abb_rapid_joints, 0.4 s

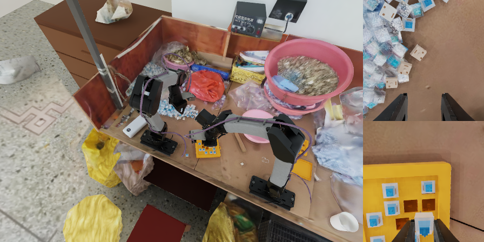R joints 76 107 71 -42 -2 -42, 89 73 61, 3 21 -98, 88 45 12, 14. L joints 1 78 48 -62 14 37, 197 264 89, -5 -25 -97, -57 -79 23, 24. Camera -353 0 928, 49 23 -84, 43 -90 0
T_ROB_R: MoveAbsJ [75.8,107.4,71.4,-41.7,-1.5,-41.5], vmax, fine, tool0;
T_ROB_R: g_MoveTo 13.7;
T_ROB_L: MoveAbsJ [1.4,78.3,47.7,-62.4,14.2,36.9], vmax, fine, tool0;
T_ROB_L: g_MoveTo 24.4;

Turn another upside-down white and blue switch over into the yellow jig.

T_ROB_R: MoveAbsJ [77.3,110.8,73.6,-45.8,1.2,-41.4], vmax, fine, tool0;
T_ROB_R: g_MoveTo 8.4;
T_ROB_L: MoveAbsJ [0.4,79.4,42.9,-55.7,5.8,38.6], vmax, fine, tool0;
T_ROB_L: g_MoveTo 23.5;
